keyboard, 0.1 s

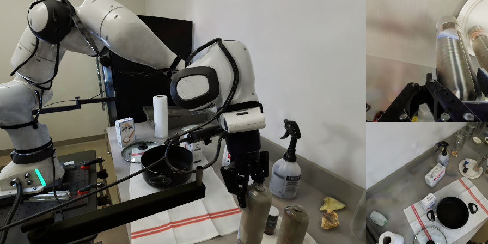R 154 310 320, 18 94 -30, 80 3 59, 54. Camera 564, 0 36 93, 100 0 0

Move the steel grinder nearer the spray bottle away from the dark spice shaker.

> d2 f11 s3 e1 x40
